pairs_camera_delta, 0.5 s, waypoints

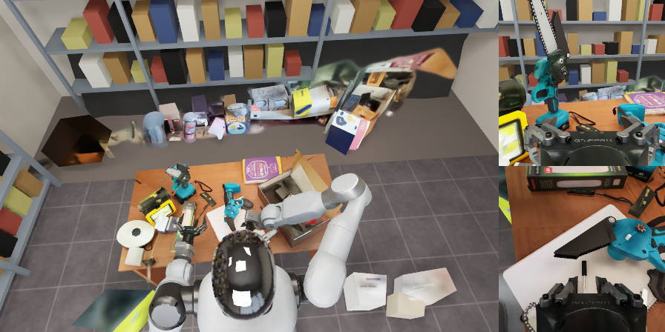R -43 323 1390, -47 36 80, 19 -85 49, 28. L -265 232 1316, 5 -66 75, 100 3 -4, 102. Camera 1393, -1 -56 -83

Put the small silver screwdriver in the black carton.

R: position x=-2 y=+4 z=+5 rotation rx=+0.1 ry=-0.4 rz=-0.4 grip=-1
